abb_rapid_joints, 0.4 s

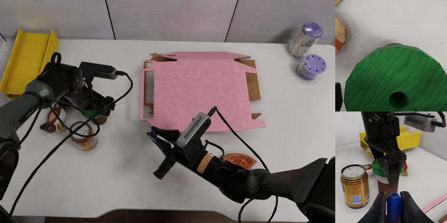R joints 51 102 -27 -3 -62 0, 249 33 189, 56 81 -16, 82 -57 1, 11. L joints -15 107 -67 0 45 -1, 361 216 95, 13 -3 -99, -23 -97 0, 94. Camera 10 5 863, 40 -1 -91, 0 -100 1
T_ROB_R: MoveAbsJ [51.3,102.3,-26.6,-2.5,-62.0,-0.2], vmax, fine, tool0;
T_ROB_R: g_MoveTo 10.8;
T_ROB_L: MoveAbsJ [-14.9,107.2,-67.3,-0.4,45.4,-1.2], vmax, fine, tool0;
T_ROB_L: g_MoveTo 93.8;

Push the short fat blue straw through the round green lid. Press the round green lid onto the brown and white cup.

T_ROB_R: MoveAbsJ [52.1,110.1,-42.4,-1.5,-52.7,-0.2], vmax, fine, tool0;
T_ROB_R: g_MoveTo 0.0;
T_ROB_L: MoveAbsJ [-13.3,100.7,-67.8,-2.2,50.5,2.1], vmax, fine, tool0;
T_ROB_L: g_MoveTo 95.5;
